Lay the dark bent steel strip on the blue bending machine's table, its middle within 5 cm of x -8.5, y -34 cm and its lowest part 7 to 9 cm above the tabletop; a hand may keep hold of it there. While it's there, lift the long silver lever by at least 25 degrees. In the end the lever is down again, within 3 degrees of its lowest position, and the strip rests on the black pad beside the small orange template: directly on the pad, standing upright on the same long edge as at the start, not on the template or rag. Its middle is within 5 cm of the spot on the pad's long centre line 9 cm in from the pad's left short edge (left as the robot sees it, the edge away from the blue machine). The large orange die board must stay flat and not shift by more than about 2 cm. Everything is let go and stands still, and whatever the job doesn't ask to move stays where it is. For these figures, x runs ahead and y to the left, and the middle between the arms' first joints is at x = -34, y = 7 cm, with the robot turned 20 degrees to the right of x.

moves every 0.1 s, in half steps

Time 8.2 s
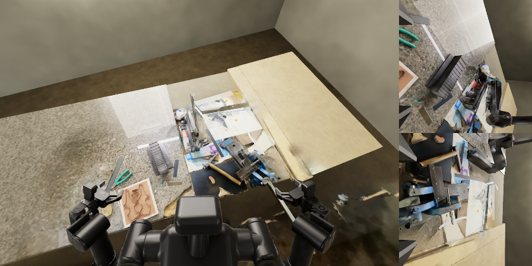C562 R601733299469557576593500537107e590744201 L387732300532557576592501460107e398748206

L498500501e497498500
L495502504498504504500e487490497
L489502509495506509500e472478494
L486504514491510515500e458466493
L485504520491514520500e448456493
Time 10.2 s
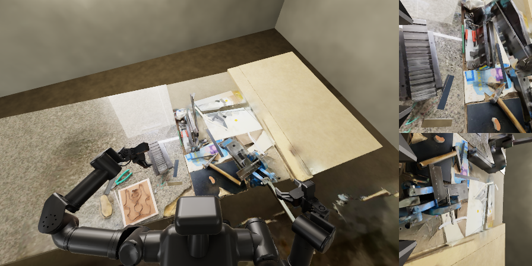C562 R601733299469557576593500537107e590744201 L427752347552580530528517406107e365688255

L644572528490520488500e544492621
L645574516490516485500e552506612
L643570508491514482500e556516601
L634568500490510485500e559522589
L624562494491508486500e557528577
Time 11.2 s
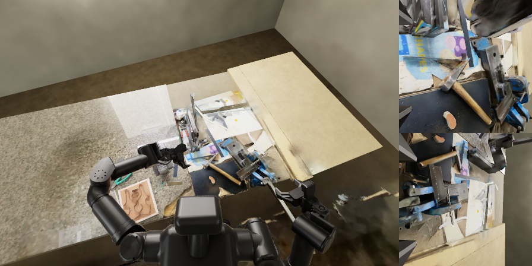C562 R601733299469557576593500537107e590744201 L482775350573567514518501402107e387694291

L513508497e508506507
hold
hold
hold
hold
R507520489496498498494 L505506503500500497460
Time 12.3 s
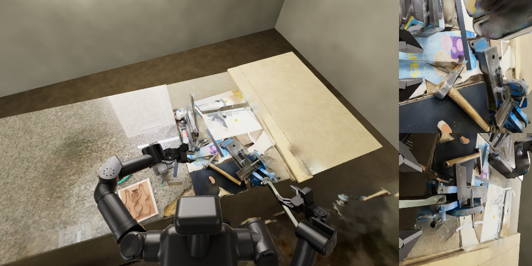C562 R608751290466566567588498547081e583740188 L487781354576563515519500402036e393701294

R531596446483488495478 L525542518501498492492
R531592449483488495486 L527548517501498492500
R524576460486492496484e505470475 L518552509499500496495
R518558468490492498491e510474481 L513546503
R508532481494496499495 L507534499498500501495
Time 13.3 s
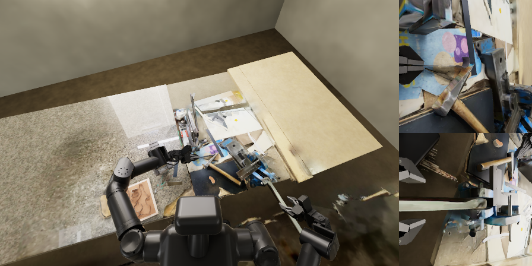C562 R614769280464574557584500554057e583733182 L492794357578560516520500402002e400710297

Re511484494 L500480500
L500460500
L500436497
L501424492
L504432486
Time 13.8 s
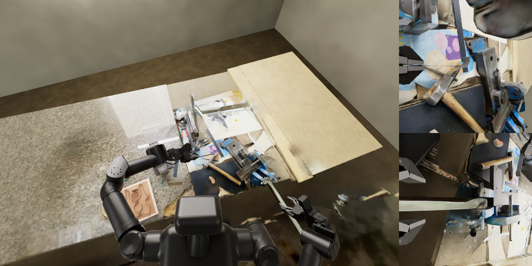C562 R614770280464574557584500554057e584731181 L492783355578561516520499402002e396704296

L505444483
L503470487
Re506492498 L500486497
Re506492498
hold
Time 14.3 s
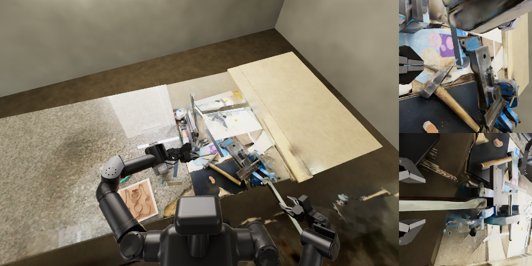C562 R615769280464574557584500554057e584731180 L493777353578560516520500402002e393701295

hold
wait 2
L512488477500496500498
L525476454500492500498
L548462423500490500498
L562458406502486499498
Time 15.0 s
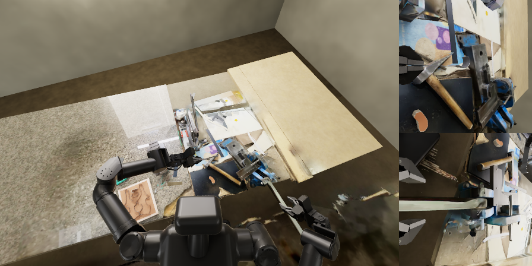C562 R614770280464574557584500554057e584731180 L497774346576561522528500404002e391698293

R502522499 L579462394500484497498
R503546497 L585472395499480498498
R503558497e501500502 L597484398499478498498
R502556499e504500502 L606492399499478498498
R499548496498498501493 L612500406496486498498
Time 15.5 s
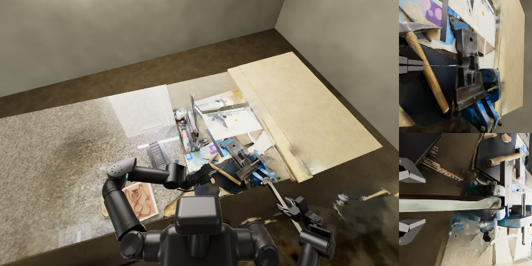C562 R615779280464574557584499554057e584731181 L518767323569560540549502413002e400702298

R500540497497500500493 L616502414496494498498
R500528500500500500494 L610512452499496498498
R498518501 L602520479499498498498
R501510502500500500460 L583524510
R501504502500502500460 L571520524
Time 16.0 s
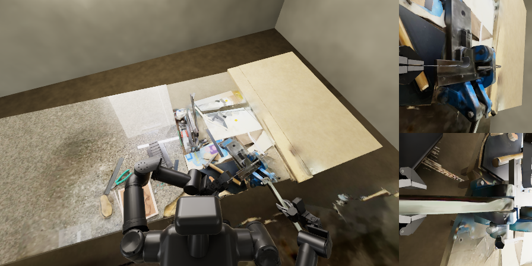C562 R615786280463574556584500555028e584732181 L544771315567560543553501415002e425712305

R501500502500500500463e507488497 L554512531
R500500500499500498482e509486495 L546506525
R502502499499500498482 L530510514e525520495
R500500500499500498482 L518514506e514526491
L507512499
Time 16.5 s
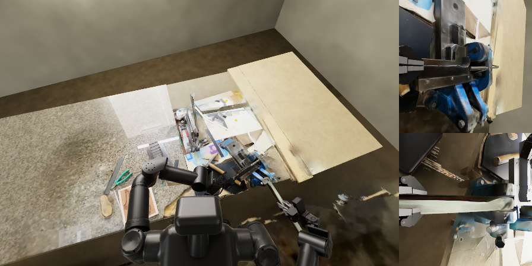C562 R615786280464574556584500554019e585730181 L552773320567560543553501415002e433715305

L504506499
L502504499
L500504497
L500504497
L500504497
L500504497
L500504497
L500504497
L499504498
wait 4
R503492497495500497490
R505484493489500493490
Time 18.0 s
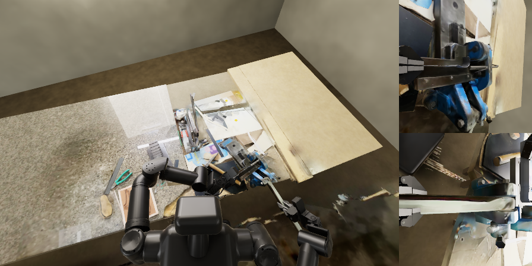C562 R615786280464576555584500554019e586730181 L553773320568560543553500415002e433716305

R507468489481500487490
R508456488473500483490
R508446488468498480490
R507440489467498478490
R505442493468500477490
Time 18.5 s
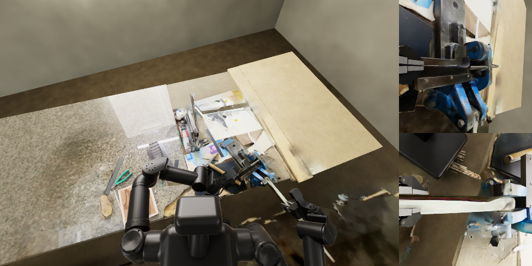C562 R617773277479592532584500554019e598718183 L553773320568560543553500415002e433716305

R503446497470500478490
R502460499477498485490
R502472499484498490490
R502486499492500493490
R502496499
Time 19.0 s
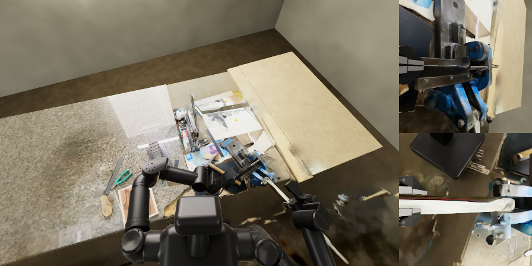C562 R617766277489598518583499555019e608710189 L553773320568560543553500415002e433716305

hold
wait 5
R502508496505502506490
R502518496510502510490
R503534497520504515490
R502546499528504519490
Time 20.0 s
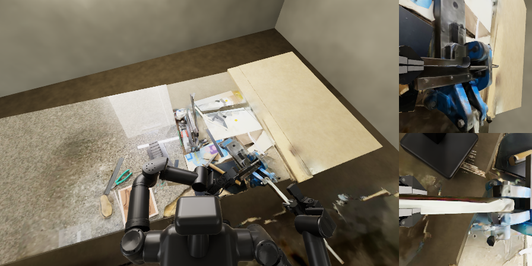C562 R617771277482594527583500556020e602715185 L553773320568560543553500415002e433716305

R498554501533504522490
R497558505535504523490
R495554509532502523490
R493550511530502522490
R495538509524504517490
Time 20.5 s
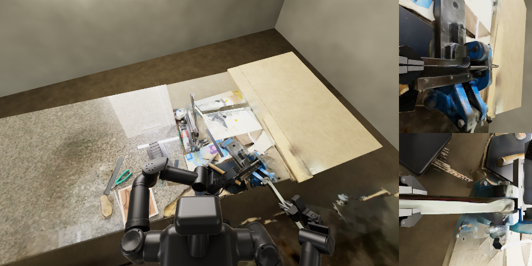C562 R616784279467579552583499555020e588727180 L553773320568560543553500415002e433716305

R496528508516504513490
R497514505509502508490
R500504503
hold
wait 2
R500500500500502503535 L479490486
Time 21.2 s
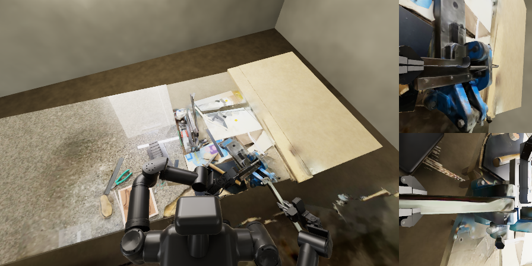C562 R615786280464574556584499555021e585730181 L552773319568560543553500415002e431715304

R500500500500502503535 L457480473
R500500500501502502530 L424478461500502500498
R500500500501500502511 L402476459500504497498
R500482500501502502505 L390486463500506497498
R500462500 L390492469503508497498
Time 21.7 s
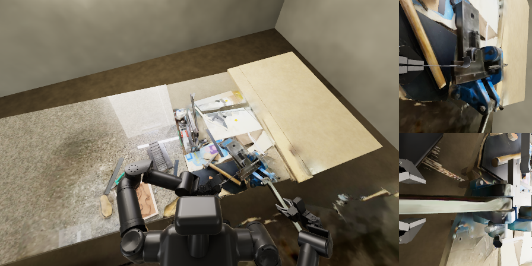C562 R615784280464574556584499555055e586730181 L530772308569561539549500413002e411713300

R501436502500500500511e512476490 L396504474502508496498
R503422503500500500510e516472492 L403514476501508494498
R506418508500500500533 L415522481502508493498
R506418511500502500528 L424526482502506493498
R507430512500502500534 L436532482501504494498
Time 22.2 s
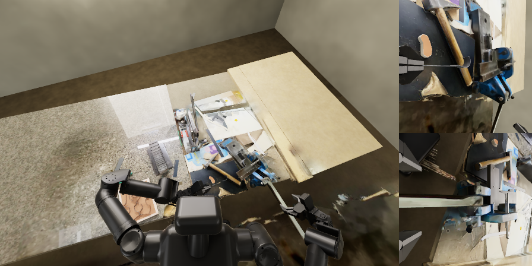C562 R616765282464574556584500554091e589725180 L508778302575557533541499409002e388711287

R506444511500500500520 L446534484501504494498
R504472505501500502512 L465536492
R501490502 L479540499
L496532501
L500528503
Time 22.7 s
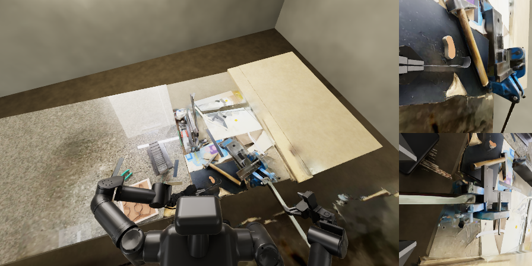C562 R616760283464575556584499555107e592724180 L500788299576557532540499408002e383714281

L505516503
L505510503
L507502505
L505500503
L503500503
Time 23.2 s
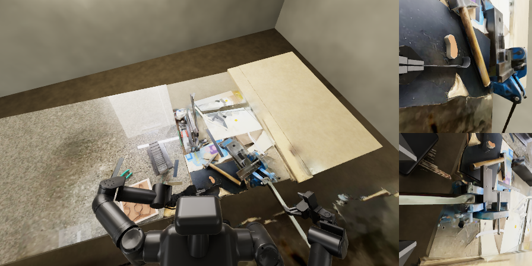C562 R616760283463574556584500554107e591724180 L501790300577556532540498408002e384716281

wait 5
L503500503501502502528
L503500503501502502528
L505492506502500499521
L505490509503498497506
L505476509
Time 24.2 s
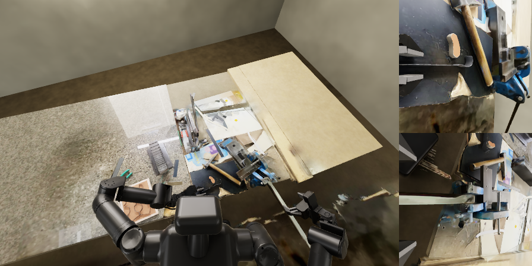C562 R616760283463574556584500554107e591724180 L500791299576557532539498408029e384715281

L505460506
L503440507503500497505
L502426509503500497505
L493412508505500496534
L487404506505500496532
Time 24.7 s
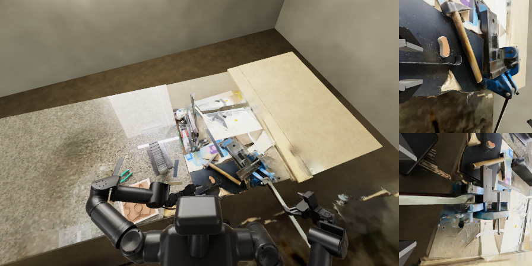C562 R616760283463574556584500554107e591724180 L499780298576558531539498408044e380709280

L484414505505500496540
L487424506506500498525
L493454508506498498515
L503474510505500496500
L505488506
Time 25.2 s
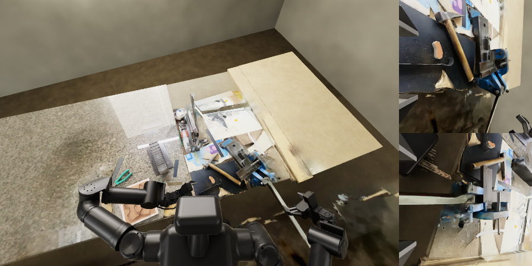C562 R616760283463574556584500554107e591724180 L496768297576557531539498408085e375702275

L503488507
L503488507
L503488507
L505488506
L505488506
L505488506
L505488506
L505488506
L504492505
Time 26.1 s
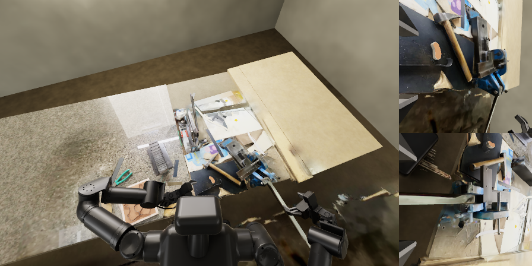C562 R616760283463574556584500554107e591724180 L496767298576556531539498408085e375702275

L503496503
L503498503
L503498503
hold
hold
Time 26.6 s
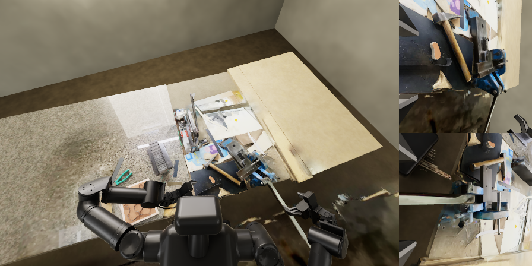C562 R616760283463574556584500554107e591724180 L496767298576556531539498408085e375702275

hold
hold
hold
hold
hold
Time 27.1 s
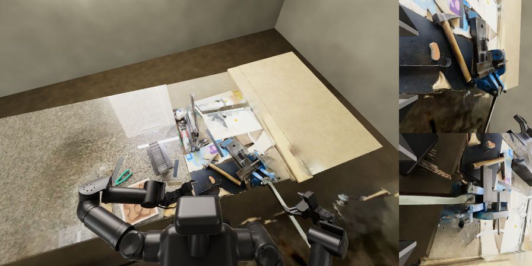C562 R616760283463574556584500554107e591724180 L496767298577556532539498408085e375702275

hold
hold
hold
hold
hold
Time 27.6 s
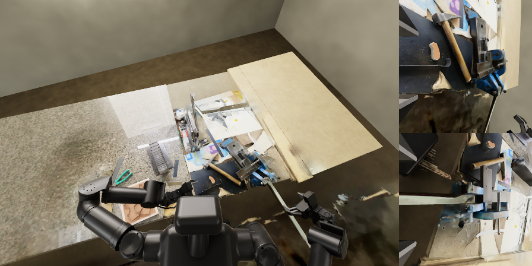C562 R616760283463574556584500554107e591724180 L496767298577556532539498408085e375702275

done
